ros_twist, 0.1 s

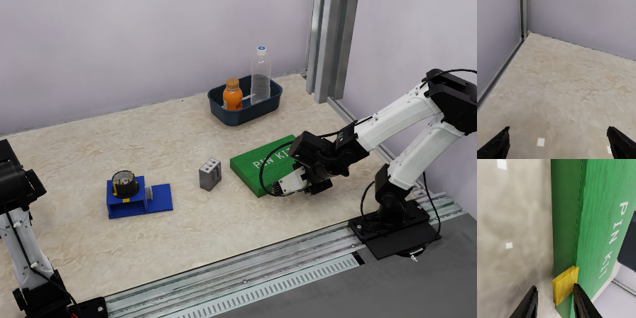R 196 -250 34, 64 7 -77, 76 13 64, 37. L 384 451 82, 92 -1 -40, 9 -97 24, 94. Camera -643 245 909, 72 -27 -64, -36 -93 -1

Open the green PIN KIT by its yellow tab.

right_twist: {linear: {x: -0.006, y: -0.004, z: -0.001}, angular: {x: -0.09, y: 0.03, z: 0.04}}
right_gripper: {position: 0.036}
left_twist: {linear: {x: 0.000, y: 0.000, z: 0.000}, angular: {x: 0.00, y: 0.00, z: 0.00}}
left_gripper: {position: 0.094}
